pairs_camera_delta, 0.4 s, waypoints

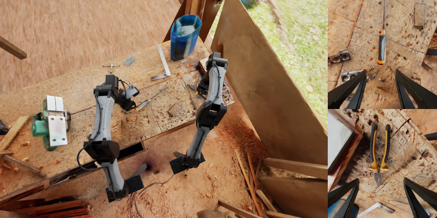R 255 -140 837, 3 28 96, -48 84 -23, 94. L -197 -35 797, 33 16 93, 67 65 -35, 60. Camera 871, 0 -27 -96

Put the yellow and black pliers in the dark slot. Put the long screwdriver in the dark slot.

R: position x=+5 y=-12 z=+1 rotation rx=+1.1 ry=-0.3 rz=+5.2 grip=-1 | L: position x=+18 y=-16 z=+10 rotation rx=+1.2 ry=+2.4 rz=+4.0
